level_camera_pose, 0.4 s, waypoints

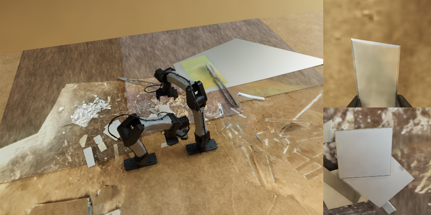R 40 1008 834, 2 100 2, 99 -3 11, 98. L 59 1063 533, 0 100 0, 24 0 -97, 26. Camera 1130, 0 80 60, 100 0 0
R510752458502600502599497511098 L515766383500600500524500403026

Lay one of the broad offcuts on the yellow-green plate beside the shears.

R506758459501600499600499509098 L514767383499600500524500403022
